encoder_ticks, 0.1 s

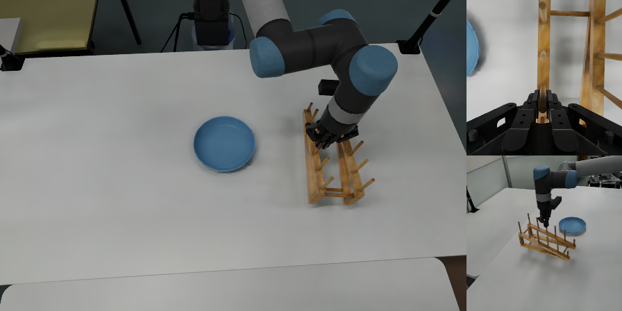R joints -165 -46 53 -97 -92 197, 723 324 184, 0 -3 -100, 4 100 -3, 9. Camera 1078 87 864, -42 0 -91, 0 100 1
170,1528,2652,949,1005,4290,9

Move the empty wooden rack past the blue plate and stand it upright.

170,1525,2650,949,1005,4290,0
